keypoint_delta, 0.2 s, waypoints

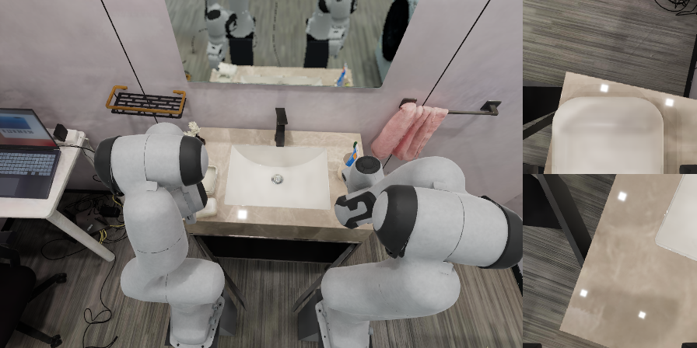R 348 992 478, 17 98 5, -32 1 95, 74. L -284 1090 516, -1 100 0, -16 0 99, 78. Camera 1136, -1 85 52, 100 1 0

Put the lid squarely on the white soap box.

R500499499498500505502500496 L502500498497500505498500496
